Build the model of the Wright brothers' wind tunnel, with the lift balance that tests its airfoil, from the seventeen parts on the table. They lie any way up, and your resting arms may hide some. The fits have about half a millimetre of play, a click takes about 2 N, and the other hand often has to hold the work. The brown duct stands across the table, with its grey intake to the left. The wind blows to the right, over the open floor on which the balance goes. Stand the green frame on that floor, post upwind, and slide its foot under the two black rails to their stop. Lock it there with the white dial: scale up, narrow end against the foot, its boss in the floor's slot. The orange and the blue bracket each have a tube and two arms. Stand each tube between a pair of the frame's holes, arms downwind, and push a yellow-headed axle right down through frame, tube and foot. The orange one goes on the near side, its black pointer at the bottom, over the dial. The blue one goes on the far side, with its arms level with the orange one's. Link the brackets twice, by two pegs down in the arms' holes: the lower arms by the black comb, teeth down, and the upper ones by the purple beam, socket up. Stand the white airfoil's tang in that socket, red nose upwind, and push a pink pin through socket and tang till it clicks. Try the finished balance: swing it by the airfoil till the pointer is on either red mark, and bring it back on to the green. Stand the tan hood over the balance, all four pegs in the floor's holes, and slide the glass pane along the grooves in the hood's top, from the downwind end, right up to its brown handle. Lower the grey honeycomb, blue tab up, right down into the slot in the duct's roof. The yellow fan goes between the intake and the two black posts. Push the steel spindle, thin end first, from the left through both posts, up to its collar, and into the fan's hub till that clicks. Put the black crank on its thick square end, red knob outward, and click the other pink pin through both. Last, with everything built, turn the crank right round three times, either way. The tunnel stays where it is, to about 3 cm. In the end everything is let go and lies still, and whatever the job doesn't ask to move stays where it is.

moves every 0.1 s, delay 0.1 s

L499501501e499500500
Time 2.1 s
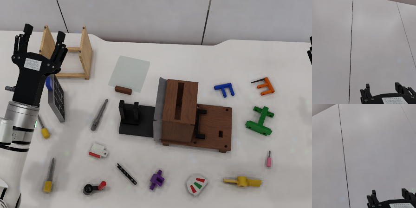C563 R585627356484465592596515522062e586614253 L448624354524460589596499474062e441612257

L494504505498499500500e496498501
L487508510496497499500e492497502
L481511515494496499500e487495503
L477514519491496499500e483493504
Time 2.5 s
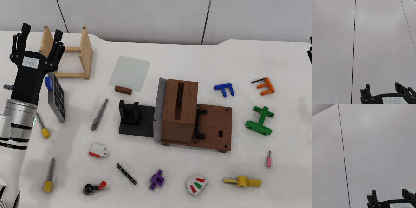C563 R585627356484465592596515522062e586614253 L444627358521465591597496477062e438611258

L472517521490495498500e479490504
L471518522488494498500e475488504
L473519523487495498500e469483504
L471518521486496499500e470482504
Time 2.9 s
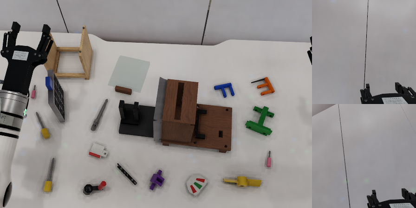C563 R585627356484465592596515522062e586614253 L433635367513481597598489485062e430606259

L474519519485497499500e471480503
L479518517484499499500e471478502
L484516513484500500500e470475501
L491513508483501501500e470472500
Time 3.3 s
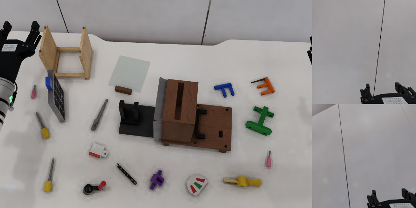C563 R585627356484465592596515522062e586614253 L426643374511503599598483490062e418597260

L497510503483503501500e470469499
L502507496483505502500e472467498
L508505490483507504500e474465496
L514502483483509505500e476464495
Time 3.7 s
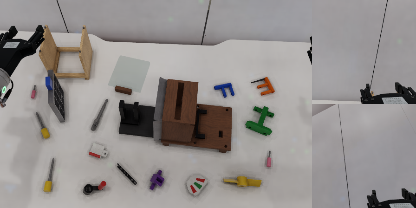C563 R585627356484465592596515522062e586614253 L430647372518529594597481487062e407585259

L517500475483511506500e479463493
L519499468484512507500e481462492
L518499461485513510500e484463491
L518499455485513511500e487463490
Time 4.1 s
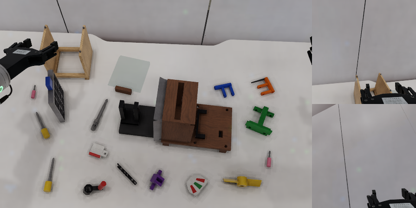C563 R585627356484465592596515522062e586614253 L441648360531552580595485473062e400570256

L515499450485514512500e490464490
L511501446486514513500e492465491
L507500446487512511500e495468490
L503501447488512512500e497471490
